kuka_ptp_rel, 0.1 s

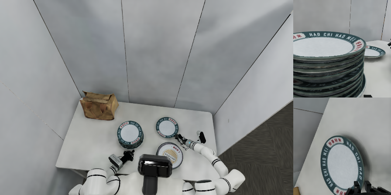R joints 18 83 -128 -73 -80 -23 213, 418 -186 63, 53 51 -68, -50 -45 -74, 16. L joints 14 -109 134 55 -1 42 -13, 286 135 36, 76 -55 -34, -58 -81 0, 0. Camera -94 24 1387, 54 3 -84, 8 -100 2

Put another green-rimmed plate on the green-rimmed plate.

R: PTP_REL {A1 3.01, A2 -3.89, A3 -3.67, A4 -6.29, A5 -10.26, A6 1.24, A7 15.87}
R: GRIP(13.6)
